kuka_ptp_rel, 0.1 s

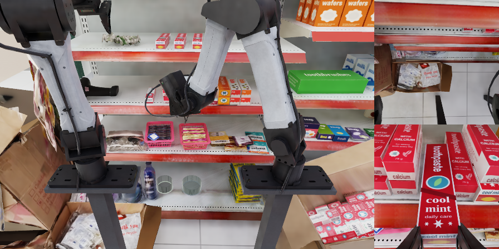R joints 51 115 42 37 47 23, 354 14 35, 92 -3 -40, 0 -100 8, 32. L joints 14 78 99 -85 7 11, 275 277 305, 44 -2 -90, 2 -100 3, 98. Camera -411 -5 414, 85 2 -52, 2 -100 -1

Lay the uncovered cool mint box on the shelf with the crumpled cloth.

R: PTP_REL {A1 3.89, A2 -6.23, A3 -0.96, A4 -8.85, A5 2.93, A6 4.96}
R: GRIP(26.0)
